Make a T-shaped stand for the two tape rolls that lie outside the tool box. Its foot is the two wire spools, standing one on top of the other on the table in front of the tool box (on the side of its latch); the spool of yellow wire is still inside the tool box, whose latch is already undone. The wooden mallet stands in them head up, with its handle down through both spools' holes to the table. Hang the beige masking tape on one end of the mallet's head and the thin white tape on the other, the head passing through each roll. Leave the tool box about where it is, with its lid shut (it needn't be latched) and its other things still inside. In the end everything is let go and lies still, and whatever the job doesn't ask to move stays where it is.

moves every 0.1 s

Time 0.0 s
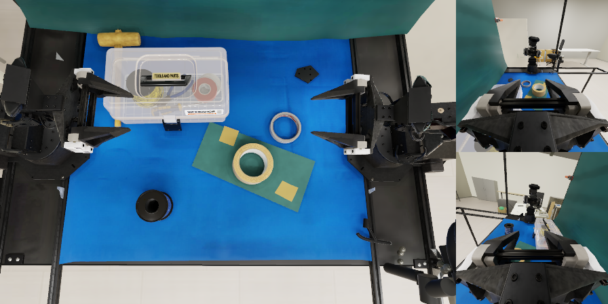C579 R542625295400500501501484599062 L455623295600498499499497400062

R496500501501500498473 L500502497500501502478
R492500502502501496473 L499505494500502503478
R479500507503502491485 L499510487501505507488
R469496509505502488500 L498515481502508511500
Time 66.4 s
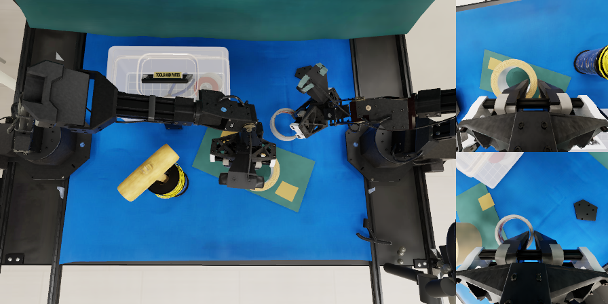C579 R549684317457586527568512573010 L511677275503594466400506508021

R478475493497499517492 L510447476507495483490
R483482495498499512492 L507457481504497487490
R483481494498499512492 L502459480505498486490
R481478493497499514492 L498459478506496486490
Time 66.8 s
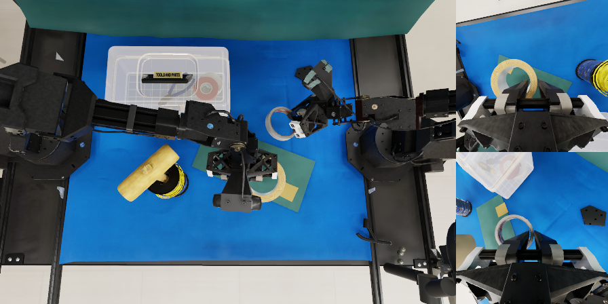C579 R545679316447581525566521572010 L512669268514595472401516505021

R477474492496499517492 L497452475508495483490
R476473491496498517492 L493452470508496483490
R475473491495498517492 L488455469508497483490
R474471490495499517492 L486456470508497483490
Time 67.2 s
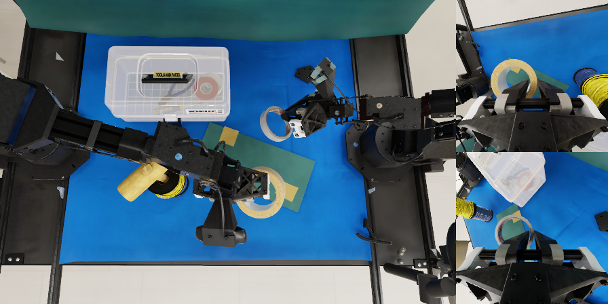C579 R538672313432571519560538571010 L508658257530594485405531502021

R480477493497499512492 L491464482505498487490
R478475493496498513492 L489466483505498487490
R473471491496497515492 L484468483507497487490
R470468489494497517492 L480464478508497485490
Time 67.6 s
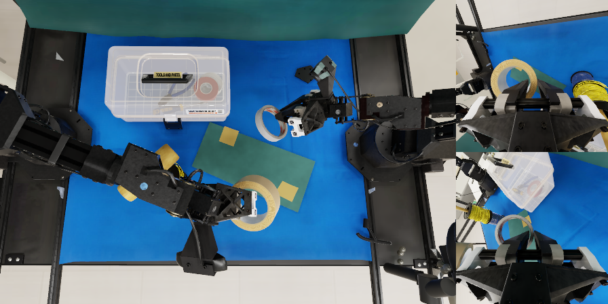C579 R533667311424563516554549568010 L503652251540591495409541501021

R476474492496497513492 L484468479506499487490
R475475490495497512492 L481471480506499488490
R472472489494496513492 L478471483507498487490
R469469487494495515492 L473469481508498486490
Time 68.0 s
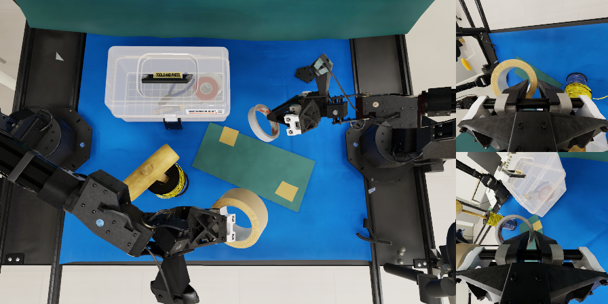C579 R526661308416554510547561564010 L494646244550587505413550503021

R475474489497495512492 L479473484505499489490
R475475490495495512492 L477475485505500489490
R472474488493496513492 L475476488507498489490
R469471488493495515492 L470476485508498488490
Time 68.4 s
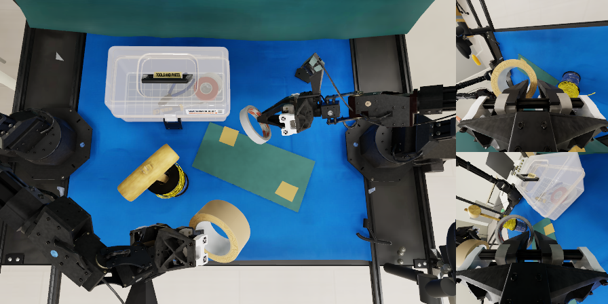C579 R520657305411546504539569562010 L486643239556582513417556506021

R476475491495496512492 L476479486506500490490
R476475490494496511492 L475480488506500490490
R472474490492496512492 L472480492507499489490
R469473488491495514492 L467480491509499488490
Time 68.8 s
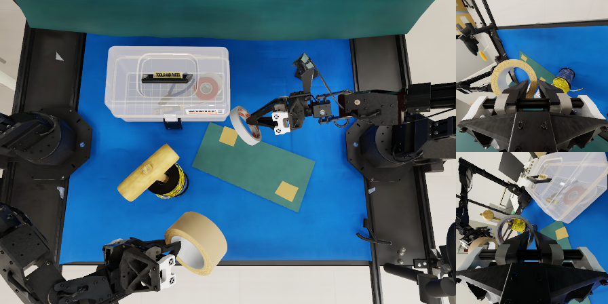C579 R512652302407535496528579555010 L474640233563574523423562512021

R476476490494496512492 L474482490506501490490
R476476490493496511492 L473483494506501490490
R473476489492496512492 L471484499507499489490
R470475487491495513492 L465484499509499488490
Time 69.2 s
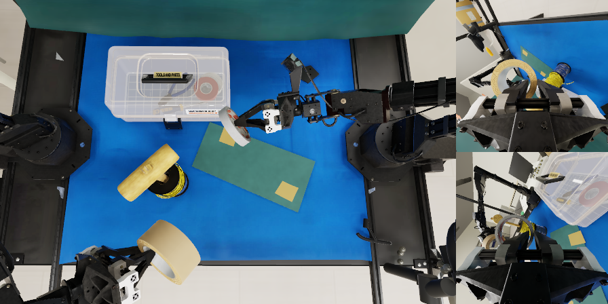C579 R505649300404526490518586548010 L462639231569566530428567519021

R477477489493495511492 L473486496507501491490
R476478487493495511492 L473488501507502491490
R473478487492494512492 L472489508509501489490
R470476485490493513492 L466489511510501488490
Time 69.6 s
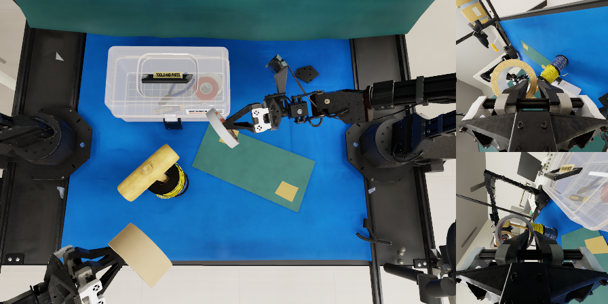C579 R497646297403516483508592539010 L451638232574556537433569528021

R478478488493495511492 L476489505506502491490
R479479488493495511492 L479492512507502491490
R475480486491493512492 L479493522509502490490
R472479485490493513492 L475494526511503489490
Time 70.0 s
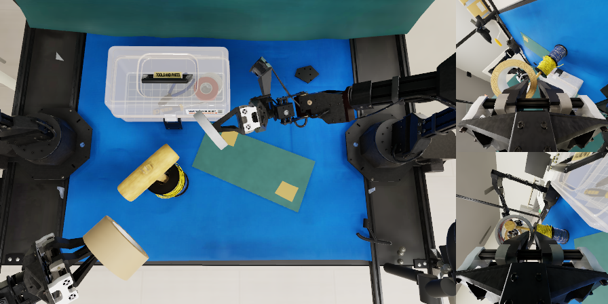C579 R490645294403506476499596529010 L441639237579546542439569539021

R480480488494495510492 L483493515506503492490
R483480489495495509492 L490494516504503493490
R484481489494495509492 L495495520504503493490
R484482490495495510492 L495496521504503493490
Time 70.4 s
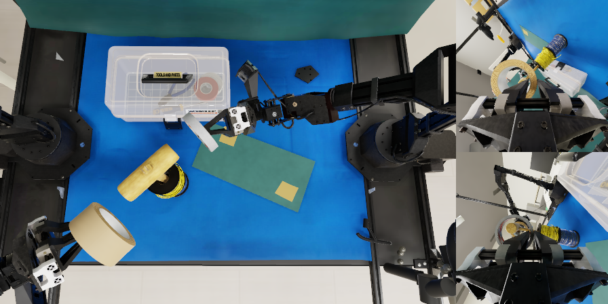C579 R485645292404500472493597522010 L436639243582539542443569545021

R486481490496496510492 L495495516504503494490
R490481491497497508492 L498494510502502495490
R491481491498497507492 L501494508501501495490
R491481491498498506492 L503494508500502495490
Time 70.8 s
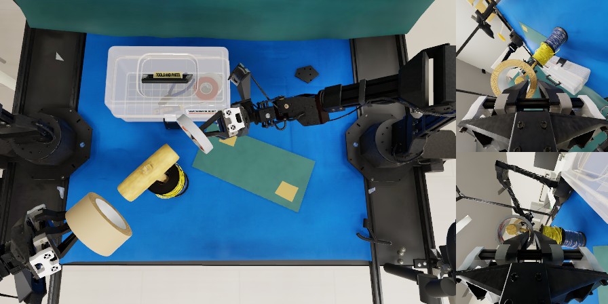C579 R481645290405494469489598517010 L435640248583535543446568550021

R491482491499498506492 L504495508500502495490
R491480490499498507492 L505495507500501496490
R491481491499498506492 L505495505500501496490
R492481491499498506492 L506495504499501496490
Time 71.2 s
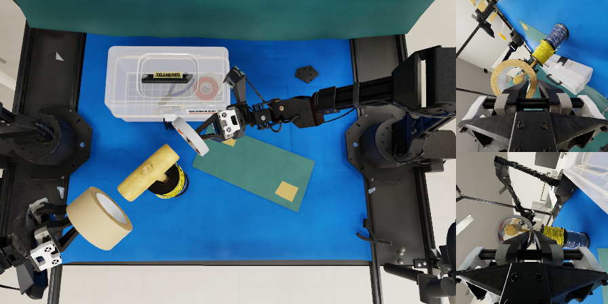C579 R479645289405493469488598516010 L435640251584534542447568552021

R492480490500499506492 L508495505499501497490
R494480491500499506492 L507494503499500497490
R496481493500499505492 L506494502499500497490
R497481495501499505492 L505495501500500497490
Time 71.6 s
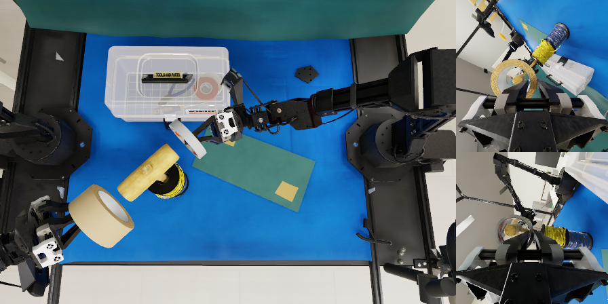C579 R478645287405493468487598515010 L436640252585534541448568551021

R497481496501499506492 L505495500500500497490
R498481496501499506492 L505494500500500497490
R498481496501499506492 L505494500499500497490
R498484496501499504492 L504496500
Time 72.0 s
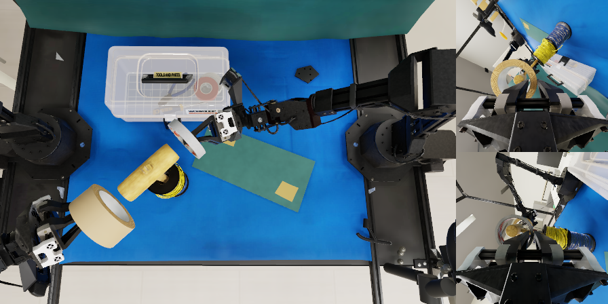C579 R477643287406491468485598515010 L437639252585532541449569552021

R499487497500500503492 L502497500
R500489499
R500493499
R501495500
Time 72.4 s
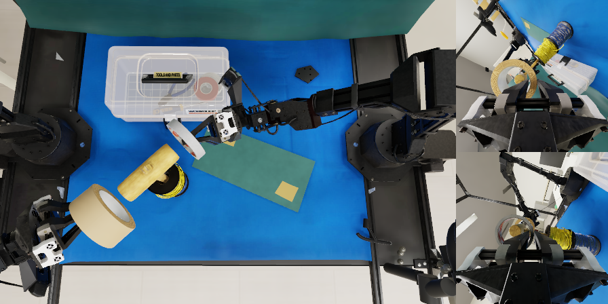C579 R477640286406489468483597515010 L437638252585532541449569552021

R501497500
hold
hold
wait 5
R497502498
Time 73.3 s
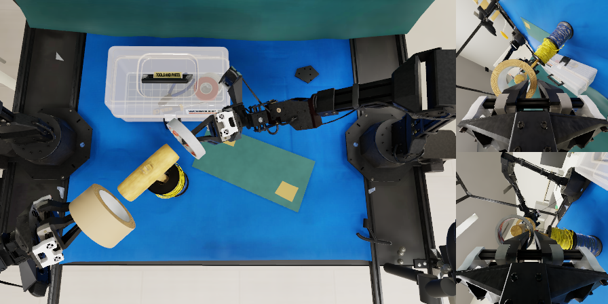C579 R477640286406488468483597515010 L437638252585532541450570551021

R495502495
R489502490
R483503487
R486506490
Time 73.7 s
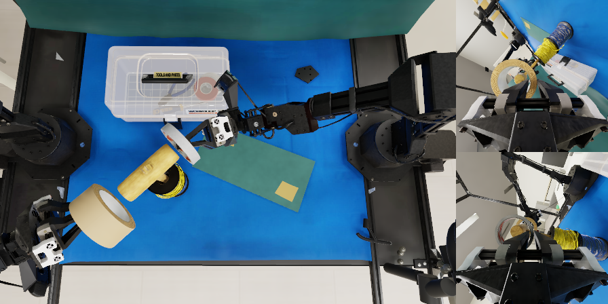C579 R474638283406487467482597515010 L437638252585532541450570551021

R488506490
R488507492
R487507492
R490506493
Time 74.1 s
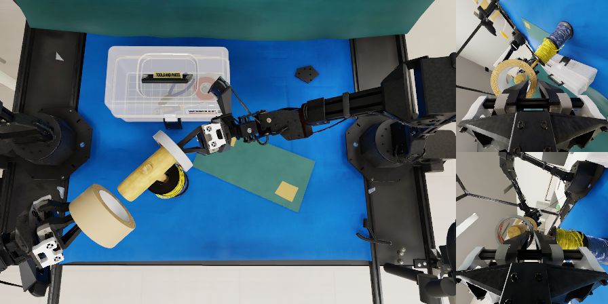C579 R471638280406487468482597515010 L437638252585532541450570551020

R491506495
R492506496
R491506495
R493506496
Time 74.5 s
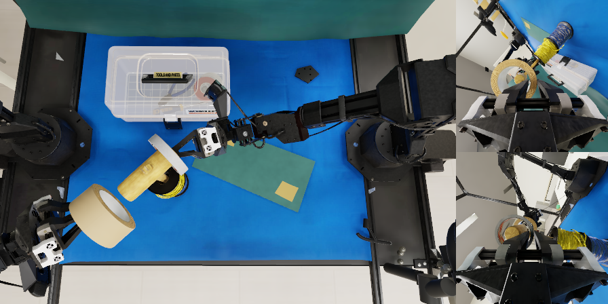C579 R469639278406487468482597514010 L437638252585532541450570551020

R495508498
R497511500
R497510501
R497508501
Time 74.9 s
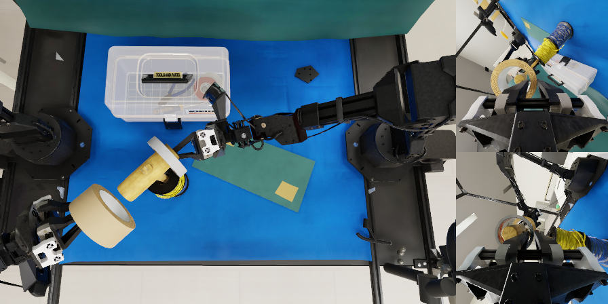C579 R468640277406488468482597515010 L437638252585532541450570551020

R498506501
R498506501
R498506501
R498506501
R498504501
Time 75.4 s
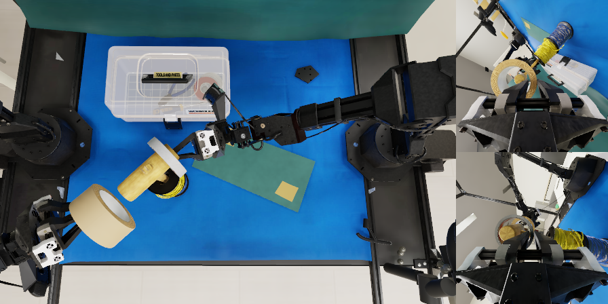C579 R468641277406488468483597515010 L437638252585532541450570551020

R499501501
R499501501500500500517
R500500500500500500517
R500499501500500500512
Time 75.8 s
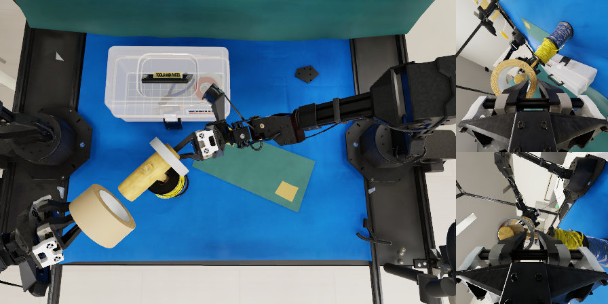C579 R468641277406488468483597515025 L437638252585532541450570551020

hold
hold
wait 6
R502500502 L502500503
R504499504 L505501505500501499490
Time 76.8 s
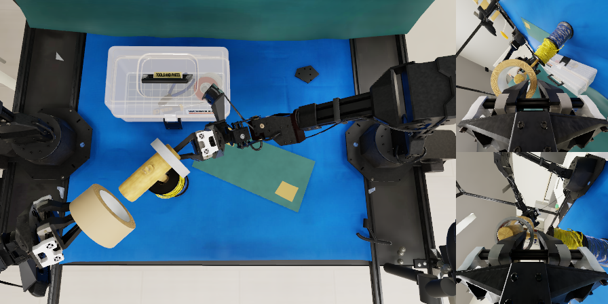C579 R468642277406489467483597515025 L437638252586532541450570551020

R509498509 L511501511
R514497514 L515502515499501499490
R521496520 L518501518
R525496523 L518501519
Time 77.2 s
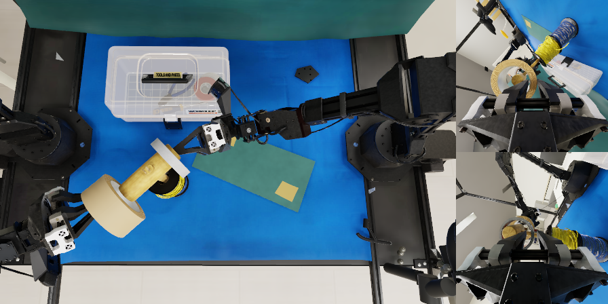C579 R472641282406489467483597515025 L442639257586532540451571550020

R531492519 L519501519
R536488514 L519502518
R536485507 L516501515
R532486504 L512501511
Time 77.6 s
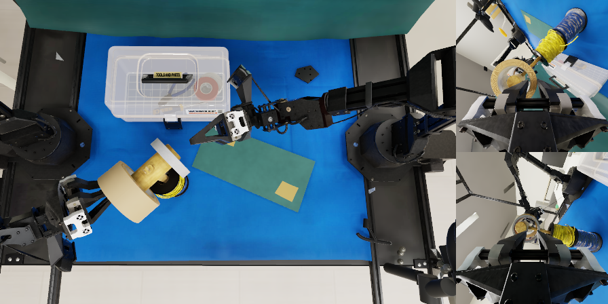C579 R483637286406488467482597515025 L448639263586532540451571550020

R526490503 L508501507
R521493502 L506501506
R516497502 L505501505
R514499502500500499537 L503501504
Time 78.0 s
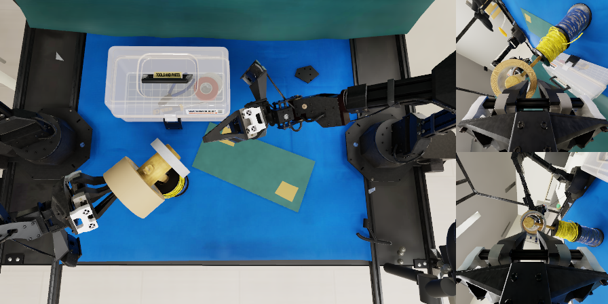C579 R490633286407487467481597515032 L450639265586532540451572550020

R512500503500500499537 L502502503
R511500503499501499523 L502502501
R510501502499501499505 L502502501
R510500502 L502502502
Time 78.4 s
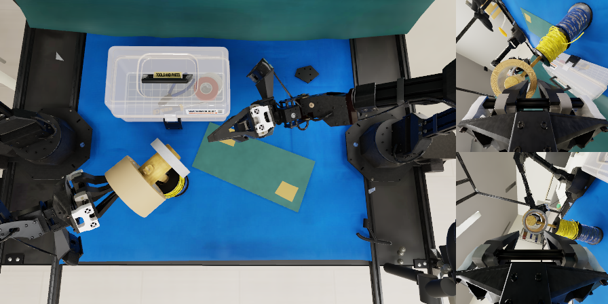C579 R493631286407487467481597516061 L451639265586532539451572550020

R507501502 L501503501
R505503503 L501504501
R503506503 L500506501
R502506502 L500505501
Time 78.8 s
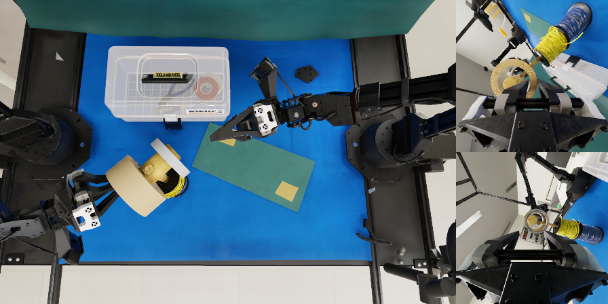C579 R494630286407487467481597516061 L451639265586532539451572550020

R502505502 L500504501
R502505502 L501503500
R501504502 L501503500
R501503501 L501503500
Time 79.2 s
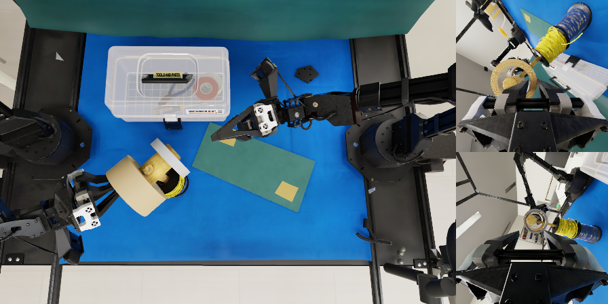C579 R494631287406487467482597515061 L451640265586532539451572550020

L501503500
L500502500501500500517
L500501500501500500517
L500501500500500500514
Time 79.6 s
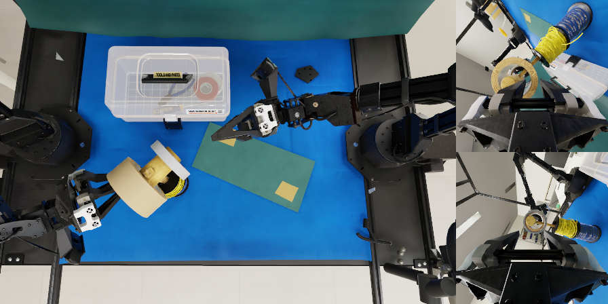C579 R494632287406488467482597515061 L451640265587531539452571551035

hold
L500502501
hold
hold
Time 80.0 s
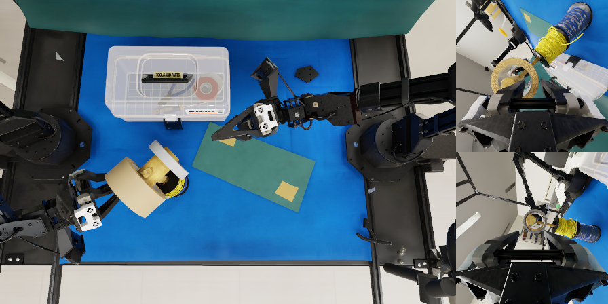C579 R494632287406488467482597515061 L451640265586531539451571551036

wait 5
L497499498
L495498496
L491498491
L487496485
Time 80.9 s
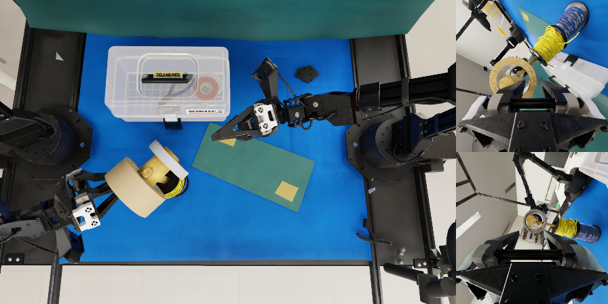C579 R494632287406488467482597515061 L449641265586531541450570550036

L481496478
L477495474
L473492474
L474489477
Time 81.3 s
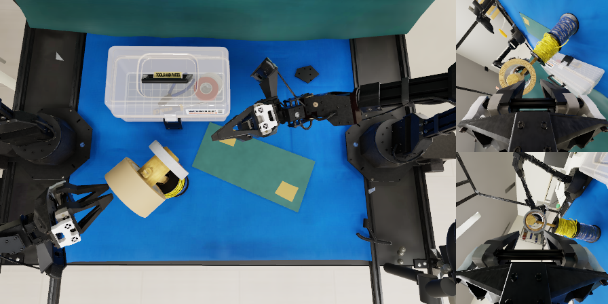C579 R494632287406488467482597515061 L441639258586531541450570551036

L477489481
L481490484
L484491487
L487491489
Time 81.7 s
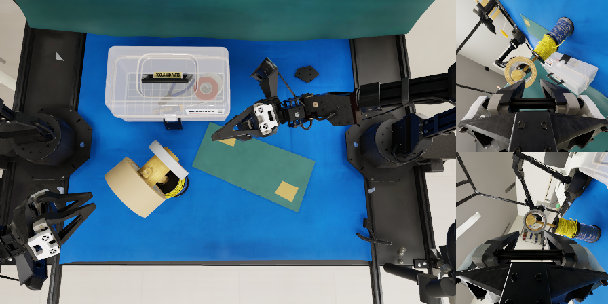C579 R494632287406488467482597515061 L436637255586531541450570551036

L489492490
L490494491
L491494491
L492494491
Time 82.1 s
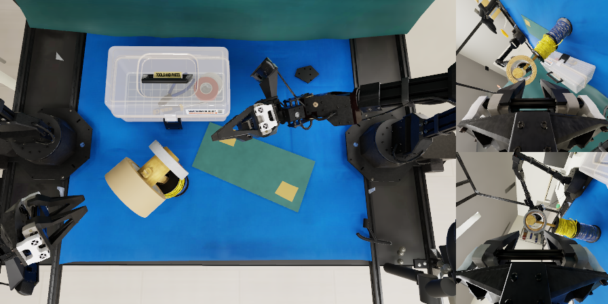C579 R494632287406488467482597515061 L433635253586531541450570551036

L492494491499501500525
L492494492499501500525
L494495493499501500514
L496496494
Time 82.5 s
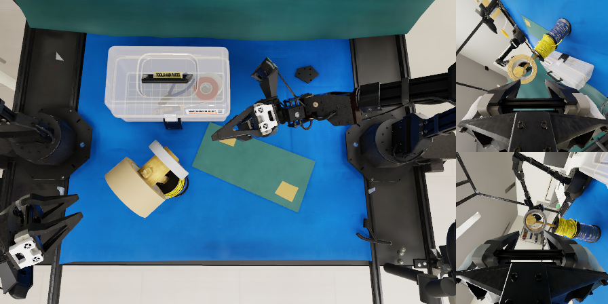C579 R494632287406488467482597515061 L431634252586531541450570550061

L498497494
L498498495
L498498495
L498498496
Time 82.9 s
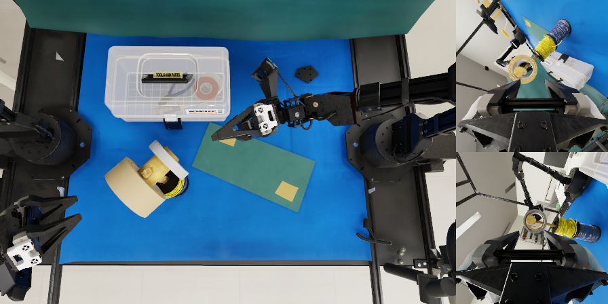C579 R494632287406488467482597515061 L430634251586532540450571550061

L499498498
hold
hold
hold
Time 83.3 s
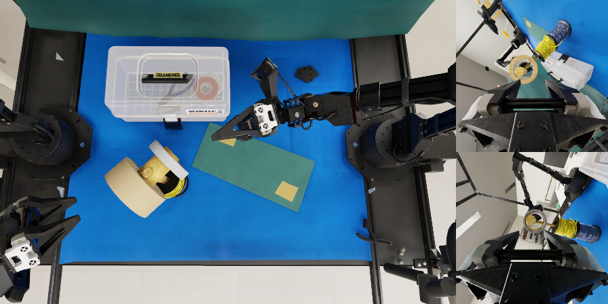C579 R494632287406488467482597515061 L430634251586532540450571550061

hold
hold
hold
hold
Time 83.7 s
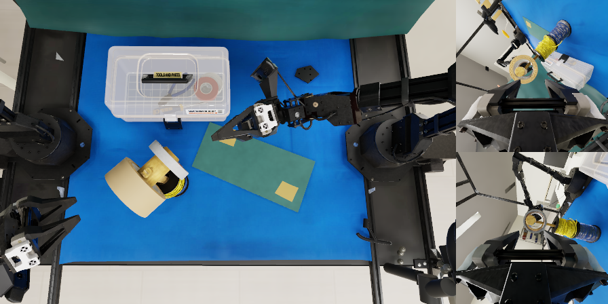C579 R494632287406488467482597515061 L430634251586532540450571550061

hold
hold
hold
hold
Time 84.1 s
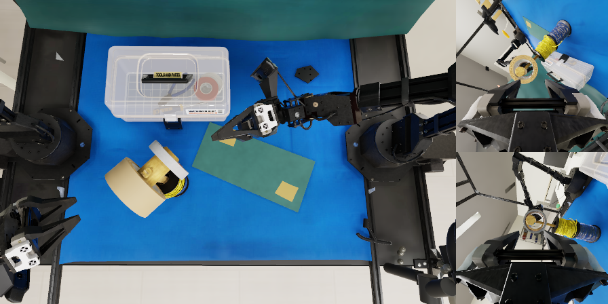C579 R494632287406488467482597515061 L430634251586532540450571550061

hold
hold
hold
hold
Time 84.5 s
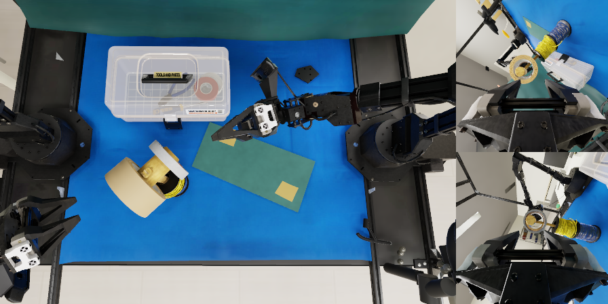C579 R494632287406488467482597515061 L430634251586532540450571550061

done
